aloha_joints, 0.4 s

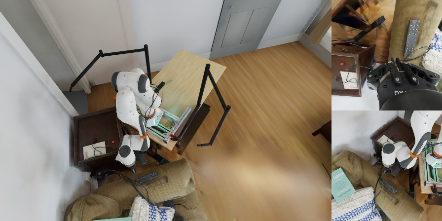R joints 4 9 18 -148 -9 156 60, 412 175 315, 1 -1 -100, 51 86 0, 12. Camera 583 586 1640, -46 -31 -83, -57 83 0
[0.069, 0.162, 0.311, -2.575, -0.154, 2.728, 1.053, 0.14]

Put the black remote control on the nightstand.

[0.195, 0.310, 0.312, -2.510, -0.206, 2.878, 1.229, 0.73]
